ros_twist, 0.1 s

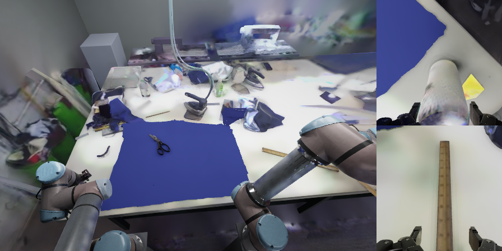R 381 -780 71, 20 43 -88, 91 -42 0, 70. L 287 550 157, 27 23 -93, -66 75 -1, 73. Camera -103 14 969, 67 -4 -74, -8 -100 -2

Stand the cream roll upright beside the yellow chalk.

right_twist: {linear: {x: 0.000, y: 0.000, z: 0.000}, angular: {x: 0.00, y: 0.00, z: 0.00}}
right_gripper: {position: 0.070}
left_twist: {linear: {x: 0.000, y: 0.000, z: 0.000}, angular: {x: 0.00, y: 0.00, z: 0.00}}
left_gripper: {position: 0.039}
